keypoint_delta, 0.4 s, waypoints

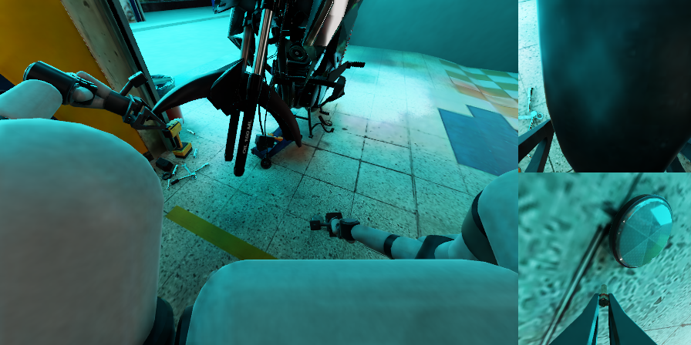R 343 793 396, 12 91 40, -4 -40 92, 8. L -329 303 517, 63 70 33, 58 -13 -81, 89. Base. Camera 819, 0 73 69, 100 0 0

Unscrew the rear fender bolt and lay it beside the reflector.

R502501500499505488498495511 L506494497503500496500500505
